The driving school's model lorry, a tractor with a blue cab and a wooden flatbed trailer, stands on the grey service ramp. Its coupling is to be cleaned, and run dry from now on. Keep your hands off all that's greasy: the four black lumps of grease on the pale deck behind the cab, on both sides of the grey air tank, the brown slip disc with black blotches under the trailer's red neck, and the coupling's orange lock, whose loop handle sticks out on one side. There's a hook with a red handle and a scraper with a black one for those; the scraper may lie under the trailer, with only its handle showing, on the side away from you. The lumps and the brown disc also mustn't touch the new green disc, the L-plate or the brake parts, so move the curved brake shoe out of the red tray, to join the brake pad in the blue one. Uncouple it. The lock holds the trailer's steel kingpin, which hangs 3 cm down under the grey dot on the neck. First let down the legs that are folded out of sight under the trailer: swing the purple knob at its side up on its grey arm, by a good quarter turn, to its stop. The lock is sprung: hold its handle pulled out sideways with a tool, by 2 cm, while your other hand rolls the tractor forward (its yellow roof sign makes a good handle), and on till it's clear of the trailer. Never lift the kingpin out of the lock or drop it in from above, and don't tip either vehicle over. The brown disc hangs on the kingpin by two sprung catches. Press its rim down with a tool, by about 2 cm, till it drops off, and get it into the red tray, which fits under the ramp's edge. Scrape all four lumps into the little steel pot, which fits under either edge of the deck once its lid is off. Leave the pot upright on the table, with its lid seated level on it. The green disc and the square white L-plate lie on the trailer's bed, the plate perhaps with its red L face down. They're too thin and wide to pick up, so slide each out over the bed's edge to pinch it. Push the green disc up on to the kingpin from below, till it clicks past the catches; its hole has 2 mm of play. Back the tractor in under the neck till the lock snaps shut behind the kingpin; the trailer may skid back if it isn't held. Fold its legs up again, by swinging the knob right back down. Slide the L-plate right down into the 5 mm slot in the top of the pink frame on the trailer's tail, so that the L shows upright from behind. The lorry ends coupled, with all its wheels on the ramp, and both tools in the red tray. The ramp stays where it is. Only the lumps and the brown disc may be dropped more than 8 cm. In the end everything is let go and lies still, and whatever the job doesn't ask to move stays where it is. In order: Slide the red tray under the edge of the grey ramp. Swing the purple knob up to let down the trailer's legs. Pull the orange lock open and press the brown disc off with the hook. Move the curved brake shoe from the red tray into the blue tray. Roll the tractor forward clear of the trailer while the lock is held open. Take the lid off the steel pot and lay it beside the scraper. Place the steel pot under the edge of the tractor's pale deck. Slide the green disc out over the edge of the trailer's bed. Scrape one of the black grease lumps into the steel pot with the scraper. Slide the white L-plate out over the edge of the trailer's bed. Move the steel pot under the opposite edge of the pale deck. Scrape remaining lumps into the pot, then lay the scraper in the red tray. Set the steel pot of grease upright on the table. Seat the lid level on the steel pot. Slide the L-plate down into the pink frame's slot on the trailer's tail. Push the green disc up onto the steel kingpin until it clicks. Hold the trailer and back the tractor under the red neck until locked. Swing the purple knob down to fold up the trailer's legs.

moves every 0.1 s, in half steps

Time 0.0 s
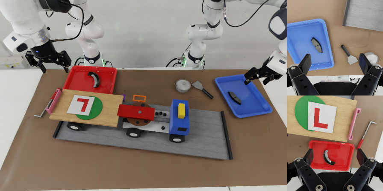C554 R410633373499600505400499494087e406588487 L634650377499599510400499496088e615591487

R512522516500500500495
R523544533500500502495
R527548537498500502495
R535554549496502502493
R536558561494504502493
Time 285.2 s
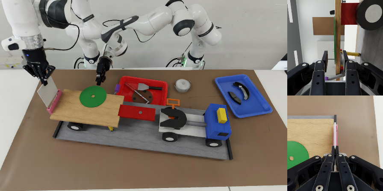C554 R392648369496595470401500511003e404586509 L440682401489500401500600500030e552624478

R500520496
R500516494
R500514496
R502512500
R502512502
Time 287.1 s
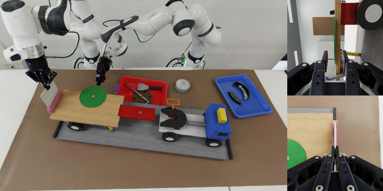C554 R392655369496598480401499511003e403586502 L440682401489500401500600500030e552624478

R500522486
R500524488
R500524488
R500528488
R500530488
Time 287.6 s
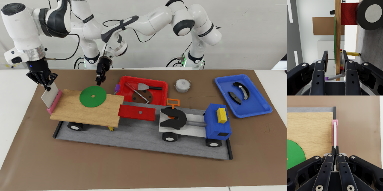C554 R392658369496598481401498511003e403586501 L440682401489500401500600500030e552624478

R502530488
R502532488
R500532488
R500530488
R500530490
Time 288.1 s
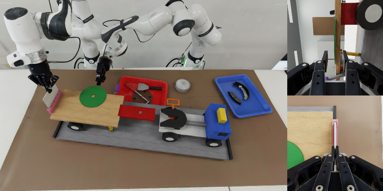C554 R392661369496598481401498511003e403586501 L440682401489500401500600500030e552624478

R500530490
R500530490
R500534490
R500536490
R500536492
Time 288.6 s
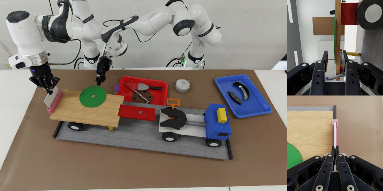C554 R392664368496598481401498511003e403586500 L440682401489500401500600500030e552624478

R500528492
R500522492
R500518492
R500516492
R500516492
R502514492
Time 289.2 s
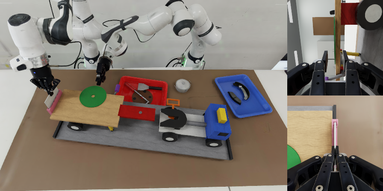C554 R392666368496598481401499512003e403586500 L440682401489500401500600500030e552624478

R502508494
R504504496
R504504498
R504504498
R504504498
R504504498
R504504498
R506504498
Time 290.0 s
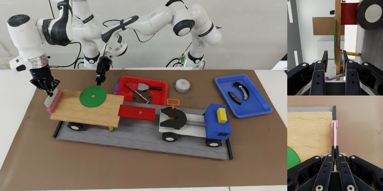C554 R392667367497598480401500512003e403586499 L440682401489500401500600500030e552624478

R506504498
R506504498
R506504498
R506502500
R506502500
R506502500
R504502500
R504502500
R504502500
R504502500
R504502500
R504502500 L498500484
R504502500 L497500470
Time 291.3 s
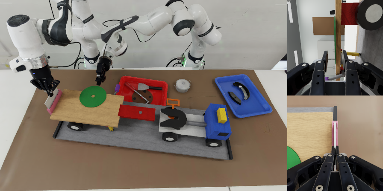C554 R392667367498598480401500512003e403586499 L440681400489501401500600501030e552625478

R504502500 L495500456
R504502500 L494502448
R502502500502500500537 L492504448
R502502500502500500537 L489504454
R502502500502500500536 L487502470
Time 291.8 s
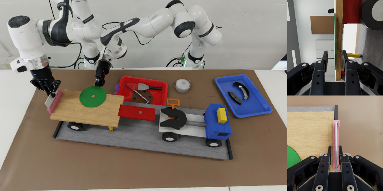C554 R393668367498598481401500511022e403586499 L440681392491503400500600503030e552626475

R498496500500500500524 L486500484494504500500
R495488520508500500513 L486500494494504500500
R497482540514500500500 L488498498494504500500
R497482538514500500500 L488496498494504500500
R497476540514500500500 L488496498494504500500
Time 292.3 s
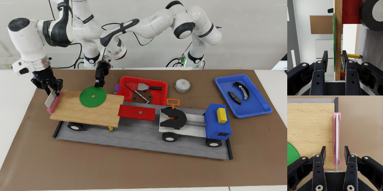C554 R393670371499599487401500511040e403586498 L440682391491503400500600503030e552627475

R497474542514500500500 L488496498494504500500
R497474544514500500500 L490498498494504500500
R497472540512500500500 L490498498494504500500
R497472536510500500500 L490498498494504500500
R495472532508500500500 L492498498494504500500
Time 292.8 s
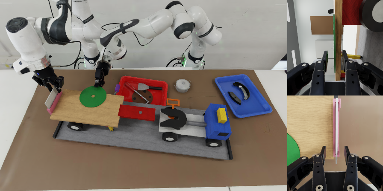C554 R394669377499600496401500511040e403586498 L439682391490502401500600502030e552627475

R495472532508500500500 L492498498494504500500
R495474532506500500500 L492498498
R495474532506500500500 L494498498
R495474526 L494498498496502500470
R495474520 L494498498496502500470
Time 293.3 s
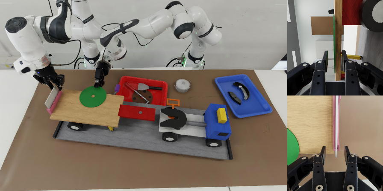C554 R394669380500600500401500510040e403586499 L439682391490502401500600502020e552627475

R494474516 L494496500496502500471
R494476514 L494498500496502500488
R494478512 L494498500
R494482510 L494498500
R494486508 L494498500
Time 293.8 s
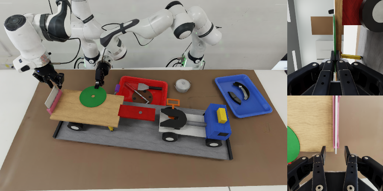C554 R394667381500600500401500510040e403586500 L439682391490502401500600502004e552627475

R494486508 L494498500
R496488506 L494498500
R496490506 L494498500
R496490506 L496498500
R496490506
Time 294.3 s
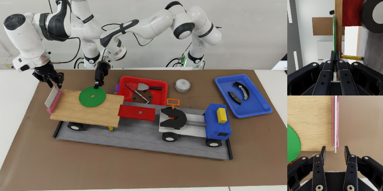C554 R394667381500600500401500510040e403586500 L439682391489501401501600501004e552627475

R496490506
R496490506
R496492506
R496492504
R496494502
R496498502
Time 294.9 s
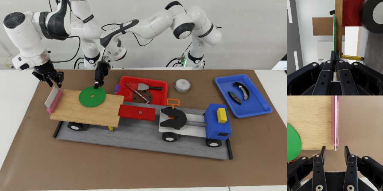C554 R394666381500600500401500510040e403586501 L438682391489500401500600500004e551627475

R496498502
R496500502
R496500502
R496498502
R496498502
R496498502
R496498500
R496498500
R496500500
R496500502
R496500502
R496500502
R496500500
R496500500
R496500500
R496500500
R496500500
R496500500
R496500500 L507490522
R496500500 L513480544
R496500500 L526480571
R496500500 L545480589500502500496
R496500500 L557482590
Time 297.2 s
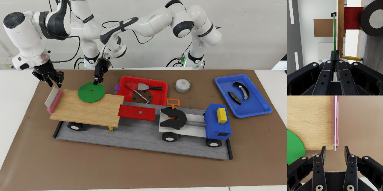C554 R394666382500600500401500511040e403586501 L437680398487499401499600499004e552625477

L575488590
L590490587
L597494587504498496496
L586494569
L596494563504496496496
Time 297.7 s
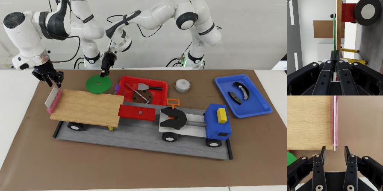C554 R393666382500600500401500510040e403586501 L445681412485500401499600500004e556616482

L606498557504492496496
L616500561504490496496
L601498551502492496496
L609500543502490496496
L617504533504488496496
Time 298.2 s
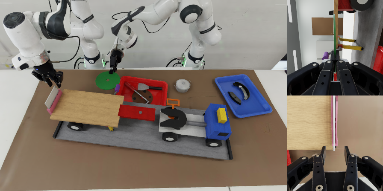C554 R393666382500600500401500511040e403586501 L457683420488502401499600502004e561610486

L629508532504486496496
L611502525504488496496
L614504515504486496496
L620508504504482496496
L630516496504480496496
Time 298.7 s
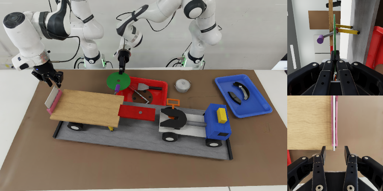C554 R393666382500600500401500511040e403586501 L471686422495505400499600505004e566605489

L610512497504484496496
L608514489504484496496
L611514481504482496496
L617518473504478496496
L601512479504482496496
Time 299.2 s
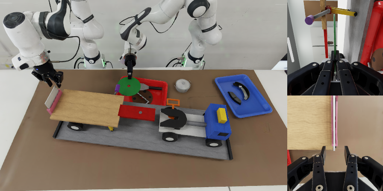C554 R393666382500600500401500510040e403586501 L485692417503507400499600507004e569604487

L595510469504482496496
L591508457504482496496
L592510449504482496496
L580510434506482496496
L566510426508484498496
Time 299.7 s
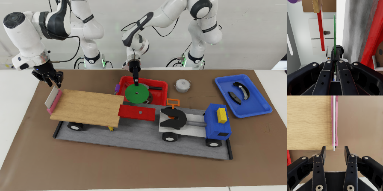C554 R393666382500600500401499510040e403586501 L495695405513509401500600509004e571604484

L550506433506488498496
L532502427506490498496
L520500421504492498496
L512502428504494496496
L506506426502494494496
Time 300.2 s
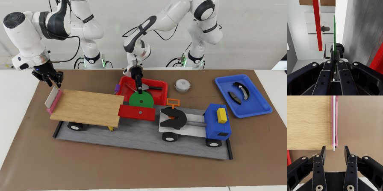C554 R393666382500600500401499510040e403586501 L500694391518511402496599510004e572605480

L502510428502496492496
L498510426500498492496
L496510428500498492496
L500510446500498492496
L497508454502498492496
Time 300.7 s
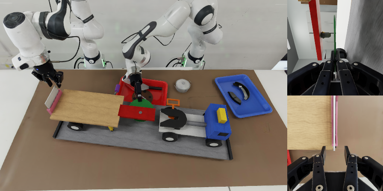C554 R393666382500600500401499510040e403586501 L500695378519509402496600508004e571609475

L497506460502498492496
L497502462500500492496
L499502464500500492496
L501504468502500492496
L503506472502498492496
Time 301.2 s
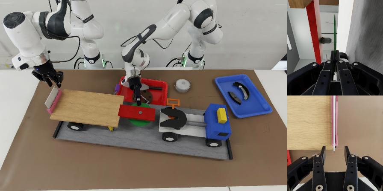C554 R393666382500600500401499510040e403586501 L499695372519507402496600506004e570611472

L503504476502498492496
L503504476502498492496
L501504478502500494496
L503506480502500494496
L504506486504500492496
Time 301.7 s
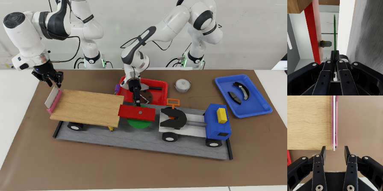C554 R393666382500600500401499511040e403586501 L498695369519506402496600506004e569613471

L504506490504498492496
L504504494504498492496
L504502496502500494496
L506504496502500494496
L506504498504500492496
L508504498504498494496
L508504498504498494496
L508504498504498494496
L508504498504498494496
L508504498504498494496
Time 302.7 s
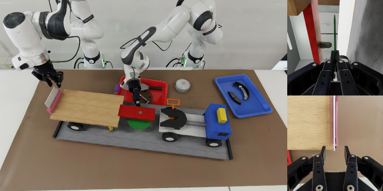C554 R393666382499600500401499511040e403586501 L498695368519506402497600506004e569613470

L506504498504498494496
L506504500
L502502502
L502502504
L500502504
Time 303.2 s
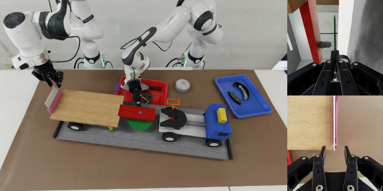C554 R393666382499600500401499511040e403586501 L499695367519507402499600507004e569613470

L500502504
L502502504
L502502504
L502502504
L502502504
L502502504
L502502504
L502502502
L502502502
L504502502
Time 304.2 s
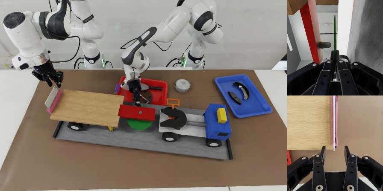C554 R393666382499600500401499511040e403586501 L498695367519507402499600507004e570613470

L504500502
L504498502
L504498502
L504498502
L504498502
L504498502
L504492502498500500496
L504486502
L504482502
L504476502494500500496
L504472502494500500496
L504468502492500500496
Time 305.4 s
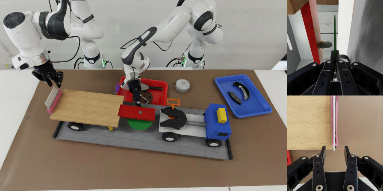C554 R393666382499600500401499511040e403586501 L499694367520507402499600507004e570613470

L504472502494500500496
L504474504
L502478504
L504480504
L504482506
L504482506
L504482506
L504482504
L504482504
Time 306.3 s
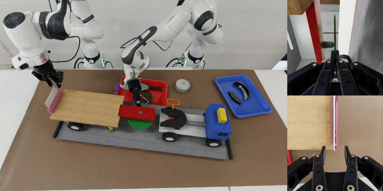C554 R393666382499600500401499511040e403586501 L499693367520506402498600506004e570613470

L504484504
L504486506
L504488506
L504490506
L504490506
L504490506
L504490506
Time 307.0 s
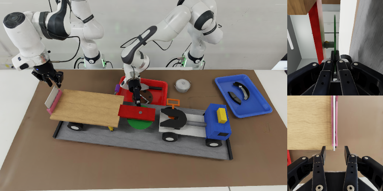C554 R393666382499600500401499511040e403586501 L499692367520506402498600505004e570612470

L504490506
L502492504
L502496502
hold
L500506500
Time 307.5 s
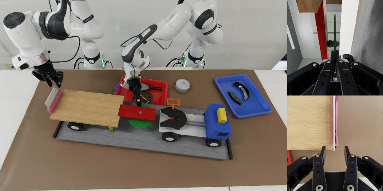C554 R393666382499600500401499511040e403586501 L499690368520505402499600504004e571611471

L500506500
L500506500
L500506500
L500506500
L500500500498502500496
L500492500
L500486500496502500496
L500478500494500500496
L500474500492500500496
L498472500492500500496
L498478498494502500496
L498480498
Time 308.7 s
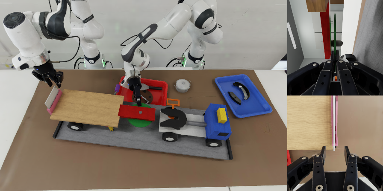C554 R393666382499600500401499511040e403586501 L499688368520503402499600503004e571611471

L498480498
L498482498
L498486498
L498494498
hold
L498506500
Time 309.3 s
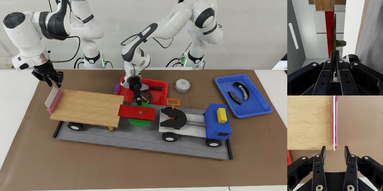C554 R393666382499600500401499511040e403586501 L499686368520501402499600501004e571610472

L498506500
L498506500
L498506500
L498506500
L498506500
L498506500
L498506500
L498506500
L498506500
L498506498
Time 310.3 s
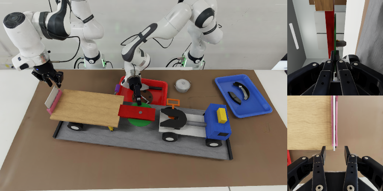C554 R393666382499600500401499511040e403586501 L499686368519500402499600500004e571610472

L498506498
L498506498
L498506498
L498506498
L498506498
L498506498
L498506498
L498504498
L498504498
L498504498
L498504498
L498504498
L498504498
L498504498500498500518
L498504498500498500518
L498504498500498498518
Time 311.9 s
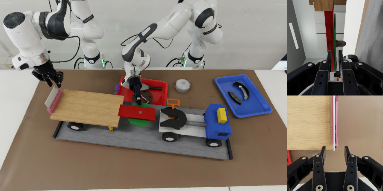C554 R393666382499600500401499511040e403586501 L499687368519500402499600500019e571610472

L498502498500498498506
L493498520
L489496542
L488494566502498502500
L492494582504496504500
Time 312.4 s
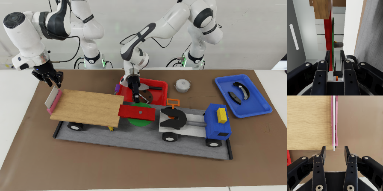C554 R393666381499600500401499511040e403586501 L496688373518500402498600500022e570610473

L522480567516488512508
L553462546525480519508
L584442514531474523513
L598434495535474525505
L586444491529480519500
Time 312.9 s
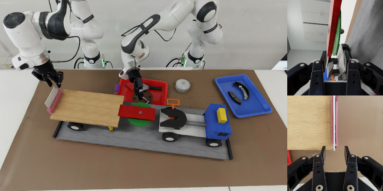C554 R393666381499600500401499511040e403586501 L503683377529517406483598513035e575605478

L586450491530480517500
L586458493530480517500
L574466498528482515500
L576464492526482517508
L582462490525480519508
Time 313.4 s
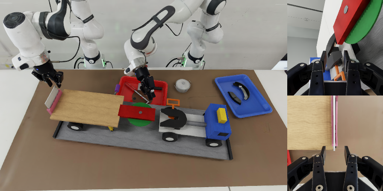C554 R393666381499600500401499511040e403586501 L517677372538535414468592523039e584598482

L574464492524482517507
L576460488523482521500
L578460484523482523500
L570462486521484523500
L575460482521482525506
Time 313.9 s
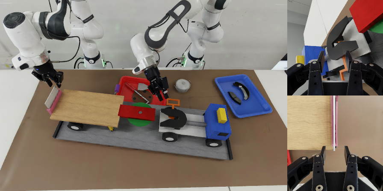C554 R393666381499600500401499511040e403586501 L532672368543550425451583527043e591594486

L577460480521482527506
L565462482519484525506
L569462478519486527500
L571464478519484529500
L563466482517488527500
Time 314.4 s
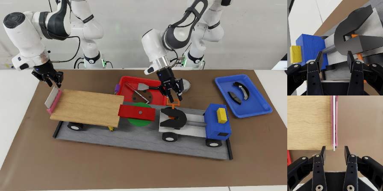C554 R393666381499600500401499511040e403586501 L546668362543565437433570526049e596592488

L567464480517488529507
L569464480517486531507
L559466482515488528506
L563464478515490530500
L565466478517490533500
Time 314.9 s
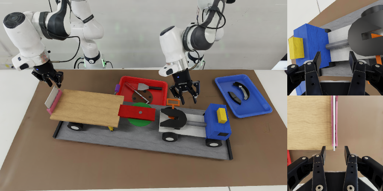C554 R393666381499600500401499511040e403586501 L560665357537578449419553523055e600591489

L559468480515492530500
L563466478515492530500
L565468476517492535500
L553470480515494530500
L559468476515494532500
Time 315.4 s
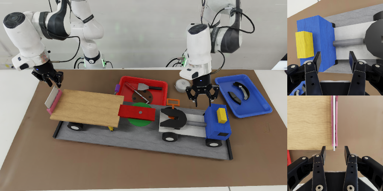C554 R393666381499600500401499511040e403586501 L575663353525589461408534518055e604591489

L561470474517494535500
L551474475517498531500
L551476473517498529500
L539480473517500527500
L531484471517500525500
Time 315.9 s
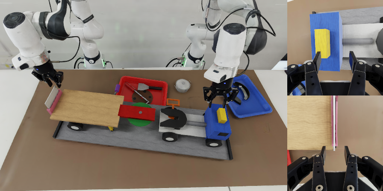C554 R393666381499600500401499511040e403586501 L588660350511595472402516513055e606592486

L525484471515502522500
L513486474511504518500
L507484478510504516500
L503484482508504514500
L502482484508504514500
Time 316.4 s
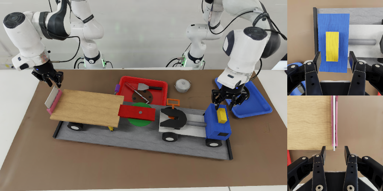C554 R393666381499600500401499511040e403586501 L593660347505598479401507510055e608594481

L502482484508506512500
L504482484506506512500
L504482484506506512500
L500482486506506512500
L496482488504508510500
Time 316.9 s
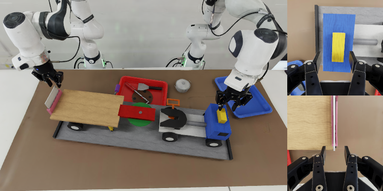C554 R393666381499600500401499511040e403586501 L596659346503598482400504508055e609595478

L490484488502508510500
L486484490500508508500
L486486492500508508500
L486484494500508508500
L486484494500508508500
L486484494500508508500
L486484494500508508500
L486484494500508508500
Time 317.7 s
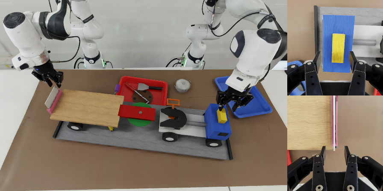C554 R393666381499600500401499511040e403586501 L596659346501598483400502508055e609595477

L490486494500508506500
L494492496500506504500
L496498496
L496502498
L496502498
